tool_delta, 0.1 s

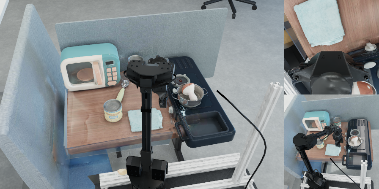R 76 682 711, 6 100 -4, 15 3 99, 32. Camera 763, 0 67 74, 100 0 0

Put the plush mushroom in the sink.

R490504481499502517501
